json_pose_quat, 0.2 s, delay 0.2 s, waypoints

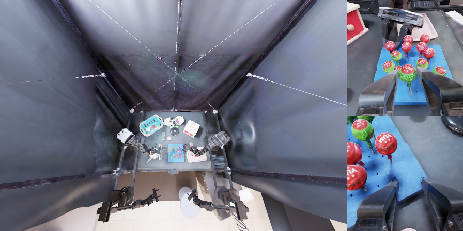R -68 -98 30, 37 72 -59, 90 -44 4, 31. L -125 64 114, 7 -95 -30, -100 -7 -3, 26. Camera -252 44 1246, 44 -3 -90, 0 -100 3
{"right": {"position": [-0.068, -0.098, 0.030], "rotation": [0.227, -0.750, -0.480, -0.393], "gripper": 0.031}, "left": {"position": [-0.125, 0.064, 0.114], "rotation": [0.396, 0.582, -0.557, 0.440], "gripper": 0.026}}

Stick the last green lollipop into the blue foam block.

{"right": {"position": [-0.070, -0.096, 0.028], "rotation": [0.231, -0.751, -0.482, -0.388]}, "left": {"position": [-0.141, 0.052, 0.116], "rotation": [0.392, 0.557, -0.543, 0.490], "gripper": 0.007}}
